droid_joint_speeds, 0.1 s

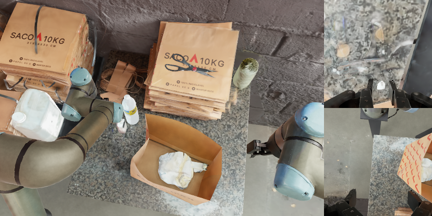R joints 76 -110 96 -76 -91 -17, 356 -256 406, 0 0 -100, -8 100 0, 87. L joints 88 -65 110 -136 -91 -16, 562 423 17, 0 0 -100, -26 97 0, 29. Camera 92 22 1254, 39 7 -92, 18 -98 0

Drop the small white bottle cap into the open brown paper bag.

[0.00, 0.00, 0.00, 0.00, 0.00, 0.00, 0.00, 0.00, 0.02, 0.01, -0.02, 0.00, 0.00, 0.68]
